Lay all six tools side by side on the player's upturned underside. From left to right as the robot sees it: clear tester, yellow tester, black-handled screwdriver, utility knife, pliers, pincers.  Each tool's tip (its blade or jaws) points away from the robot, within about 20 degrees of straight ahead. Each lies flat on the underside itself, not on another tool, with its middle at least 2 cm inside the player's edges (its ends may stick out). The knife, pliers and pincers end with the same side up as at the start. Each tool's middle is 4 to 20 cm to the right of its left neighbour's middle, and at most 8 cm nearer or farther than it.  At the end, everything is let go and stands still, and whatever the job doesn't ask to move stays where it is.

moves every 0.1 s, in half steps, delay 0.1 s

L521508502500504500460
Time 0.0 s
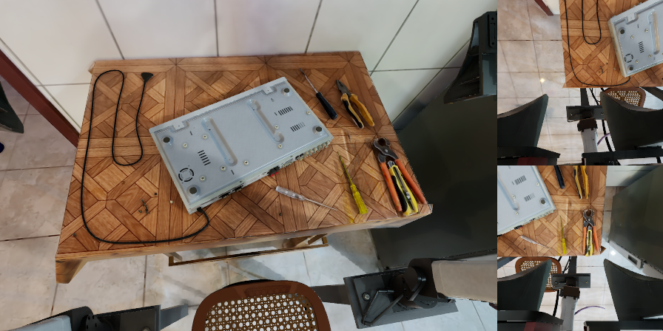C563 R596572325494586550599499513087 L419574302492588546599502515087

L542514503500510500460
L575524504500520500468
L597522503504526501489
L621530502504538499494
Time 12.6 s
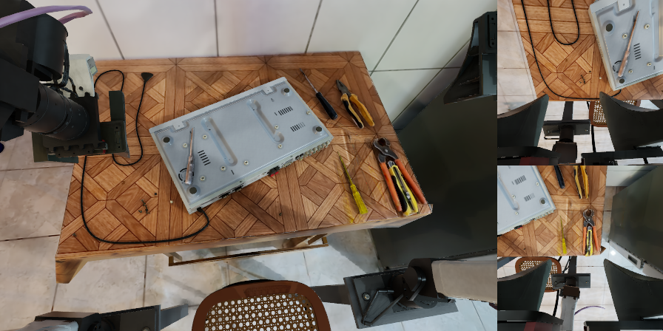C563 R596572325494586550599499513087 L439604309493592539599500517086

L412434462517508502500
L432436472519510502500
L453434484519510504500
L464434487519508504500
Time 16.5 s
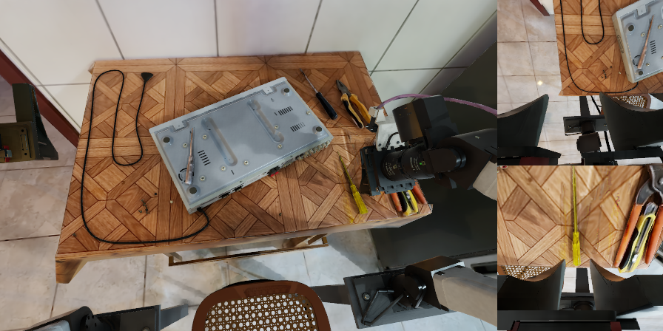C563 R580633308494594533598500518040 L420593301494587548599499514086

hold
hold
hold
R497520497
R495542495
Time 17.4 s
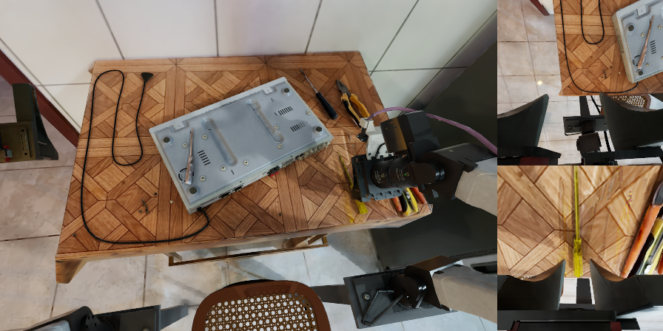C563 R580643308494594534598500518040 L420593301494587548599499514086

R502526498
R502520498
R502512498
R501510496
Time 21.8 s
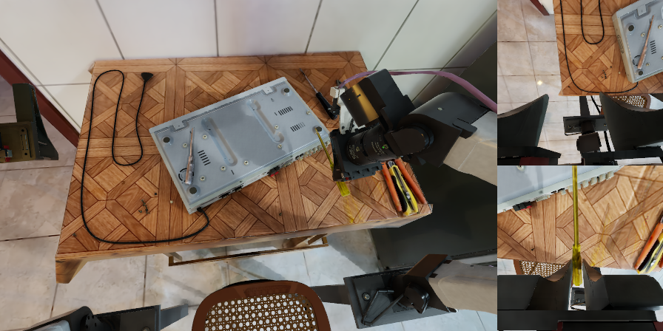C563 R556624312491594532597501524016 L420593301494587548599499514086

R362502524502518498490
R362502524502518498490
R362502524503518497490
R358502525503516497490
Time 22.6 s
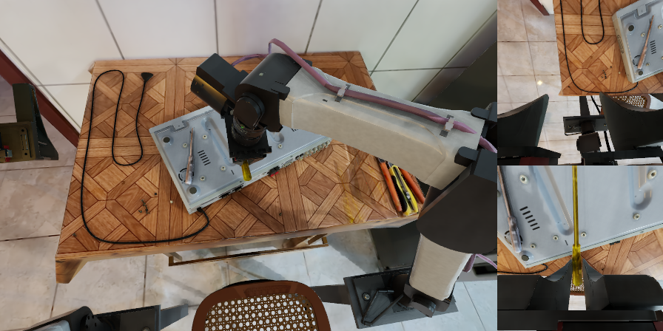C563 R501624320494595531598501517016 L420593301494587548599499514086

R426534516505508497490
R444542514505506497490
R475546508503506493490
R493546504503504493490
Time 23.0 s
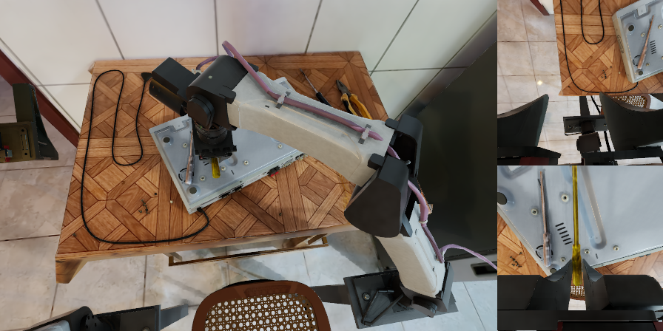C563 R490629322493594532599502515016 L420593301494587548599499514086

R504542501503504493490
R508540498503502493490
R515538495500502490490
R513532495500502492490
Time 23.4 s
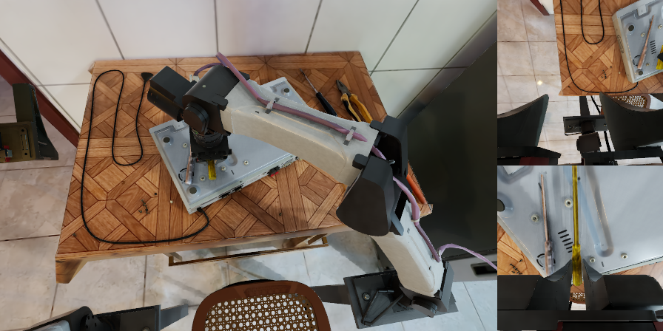C563 R488633323493594532599502514016 L420593301494587548599499514086

R511526495501502494490
R513524495500502492490
R513518495500500492490
R511514495501500494490
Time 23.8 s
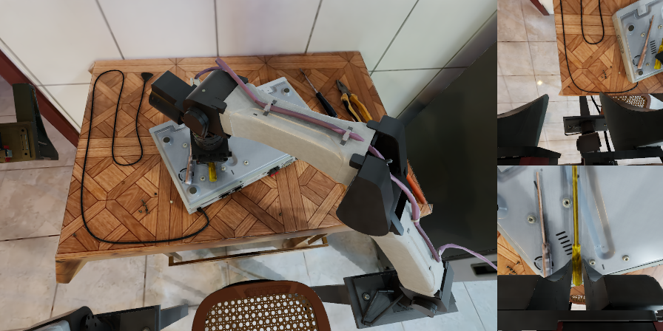C563 R488635323494594532599502514016 L420593301494587548599499514086

R511514495501500494490
R513514495501500494490
R509510496503500493490
R506504499
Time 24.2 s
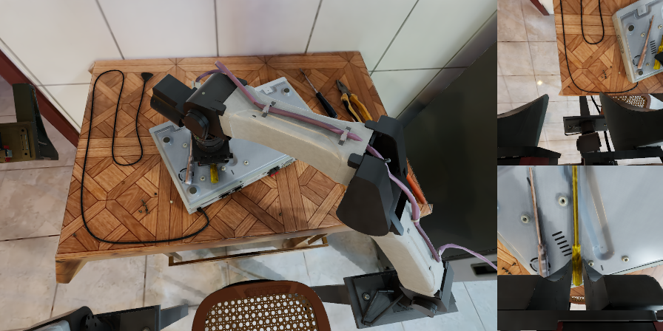C563 R489637322496595532599500514016 L420593301494587548599499514086

hold
hold
hold
hold
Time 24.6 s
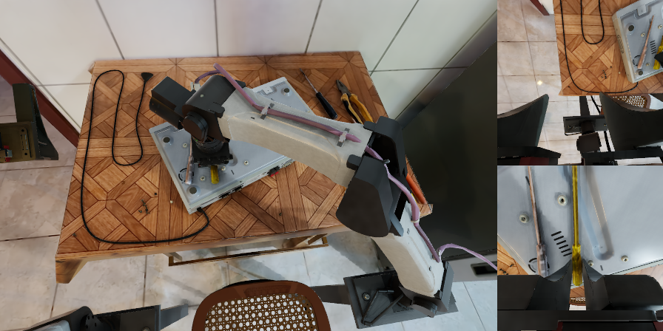C563 R489637322496594533599499514016 L420593301494587548599499514086

R502500500500502500530
R502500500500502500530
R502500500498500500523
hold
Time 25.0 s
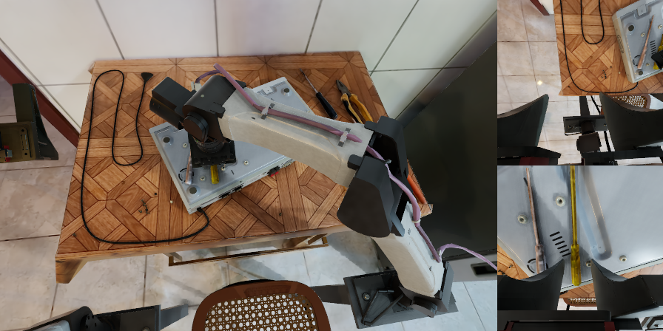C563 R490637323497594534599498514044 L420593301494587548599499514086

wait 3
R497480497
R497456497
R494430501
R484412512504500507500
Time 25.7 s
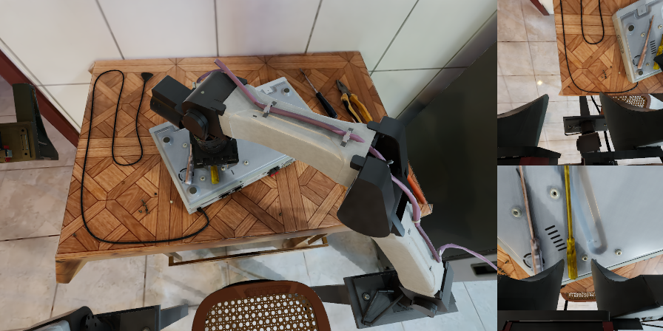C563 R492633321499595531599496514044 L420593301494587548599499514086

R508424529503500505500
R533442546503498503500
R573466570500494500500
R605470596502492500500
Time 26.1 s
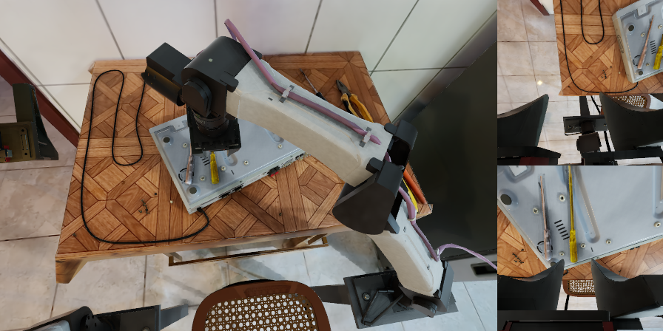C563 R493622324497595532599499514044 L420593301494587548599499514086

R625468603502486502500
R629458602505482505500
R626458595505476505500
R625466591505474503500
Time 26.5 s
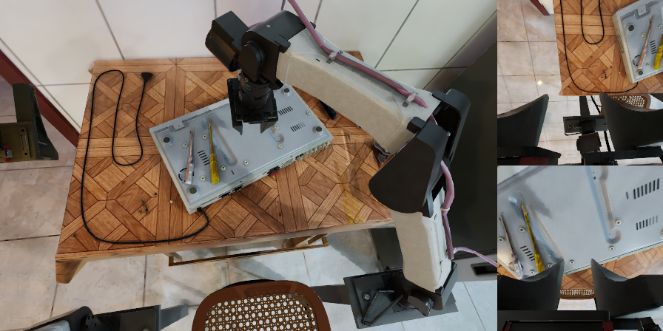C563 R516621343497595531599499515044 L420593301494587548599499514086

R623474592502472502500
R623476592502470502500
R619474594505470503500
R616474599507470505500
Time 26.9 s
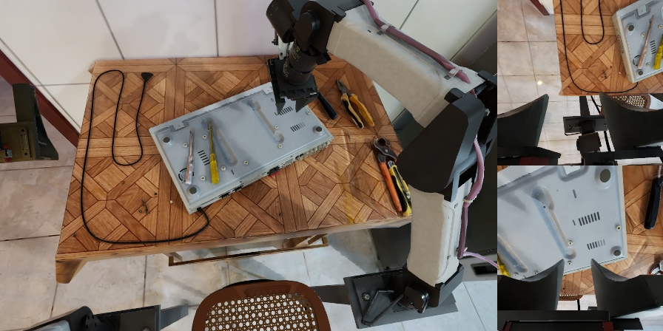C563 R536621356495596529598498521044 L420593301494587548599499514086

R611480604507472505500
R615500602502472502500
R603538588500474498500
R589560579500476500500
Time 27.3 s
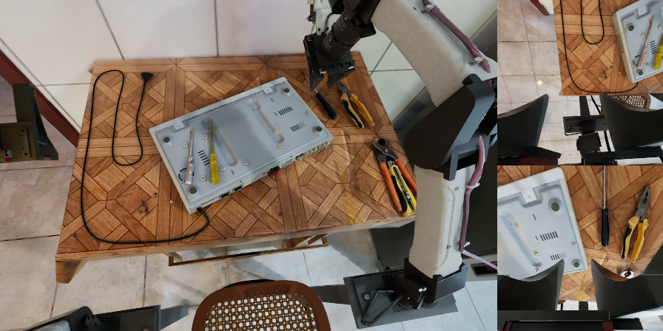C563 R556617372491595531596499528044 L420593301494587548599499514086

R555566555500478502500
R530562543503482503500
R513552522502486502500
R505552505498490500500
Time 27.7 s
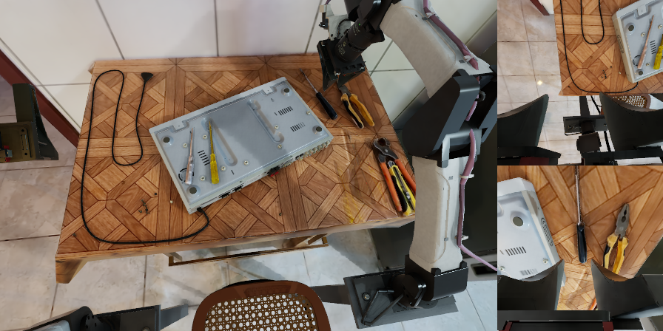C563 R566627381489594532594499534044 L420593301494587548599499514086

R502532500496492501500
R500506502500494502500
R499496506502494502500
R501496506
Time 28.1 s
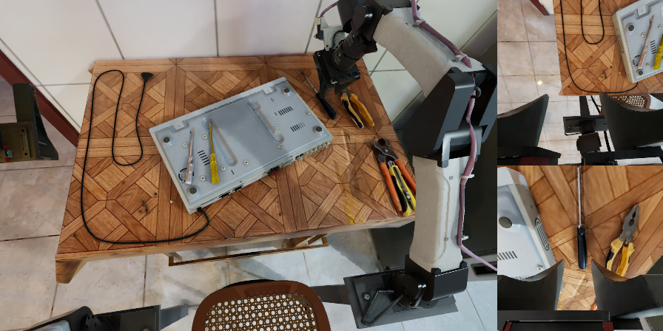C563 R566633381489595529593499537044 L420593301494587548599499514086

R501494506
R501496506
R501494506
R501494506
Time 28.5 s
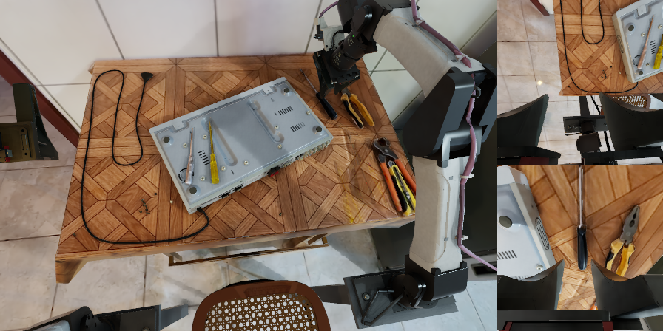C563 R566633381489595529592500538044 L420593301494587548599499514086

R501496506
R504496507
R503496505
R503496505
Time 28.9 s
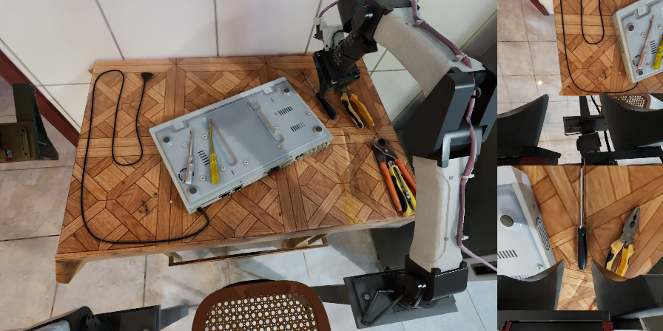C563 R566633381488595529592500539044 L420593301494587548599499514086

hold
hold
hold
R500504498
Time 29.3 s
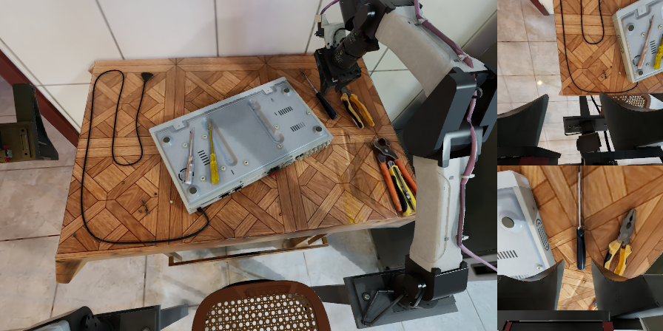C563 R567632382488594530592500539044 L420593301494587548599499514086

R500504498
R500504498
R500504498
R500504498
R500504498
R500504498
R500504500
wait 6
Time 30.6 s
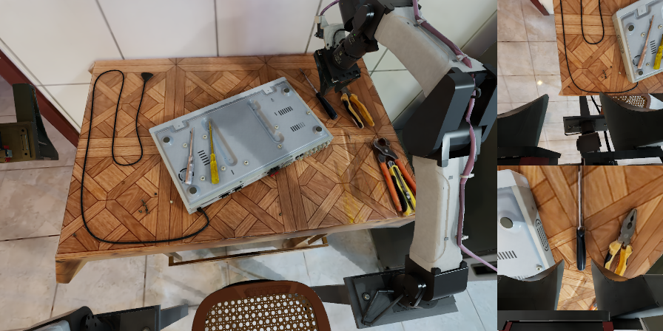C563 R567633382488595530592500539044 L420593301494587548599499514086

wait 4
R507510496
R515522493500498500500
R516538490
R514536489
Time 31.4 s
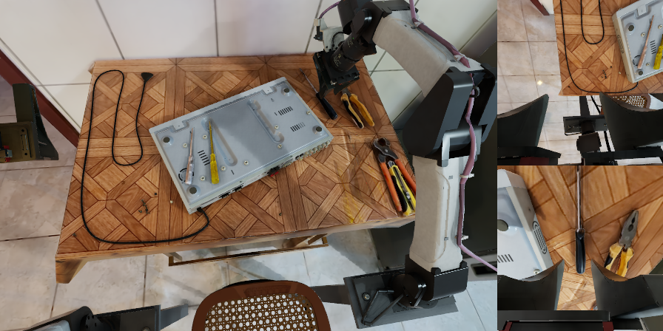C563 R567636382488595529592500539044 L420593301494587548599499514086

R507524494
R501518496
R501514494
R501508494
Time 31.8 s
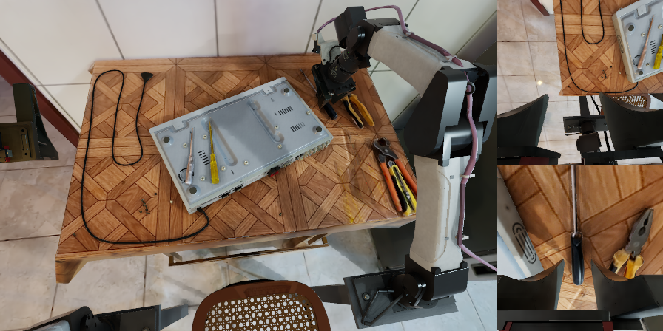C563 R569644381488595528592500539044 L420593301494587548599499514086

R501504494
R499498496
R501498494
R502498491
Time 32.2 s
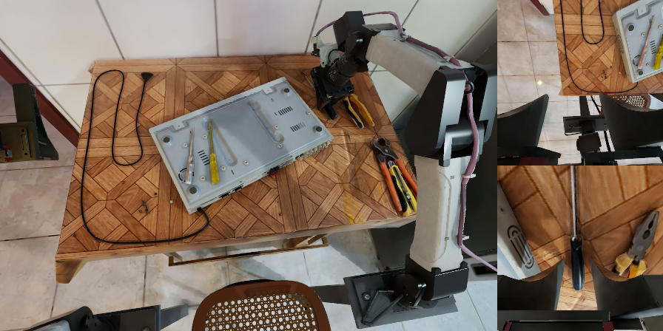C563 R568646381488595529592500539044 L420593301494587548599499514086

R502498491
R502498491
R502498491
R502498491
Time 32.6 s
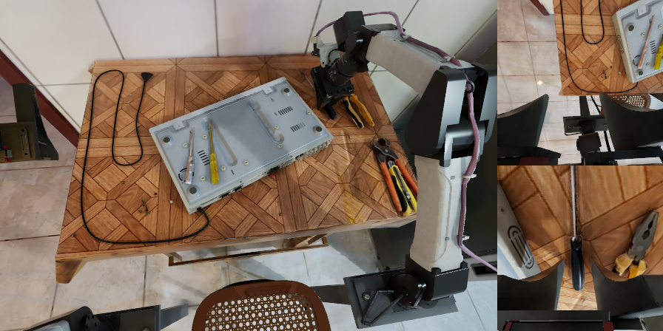C563 R568646381488595530592500539044 L420593301494587548599499514086

R502498491
R502498491
R502498491
R501498496
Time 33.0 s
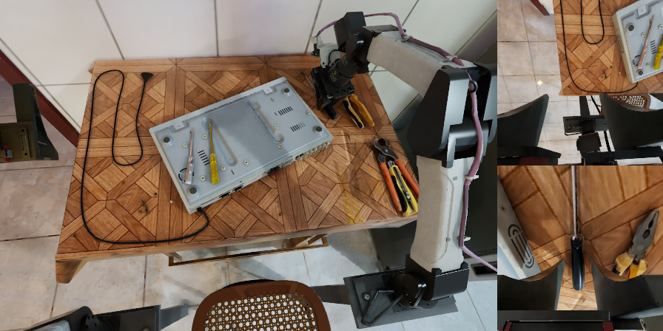C563 R568646381487595530592500539044 L420593301494587548599499514086

hold
hold
R502498498500498500460
R500498498500500500460
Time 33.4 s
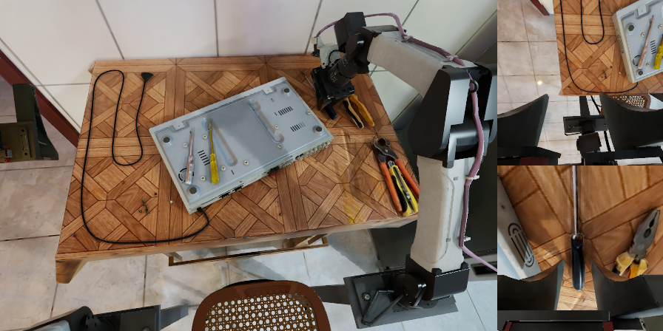C563 R569646381487595530592500540034 L420593301494587548599499514086

R500498498500500500475
R500498500500500502476
R500498500500500502476
R500478500
R500456500
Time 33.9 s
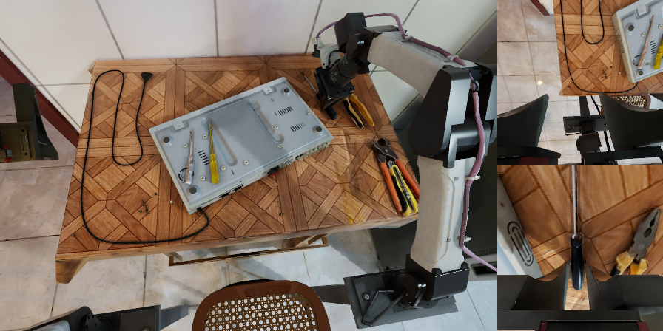C563 R569646380487595530592500540025 L420593301494587548599499514086

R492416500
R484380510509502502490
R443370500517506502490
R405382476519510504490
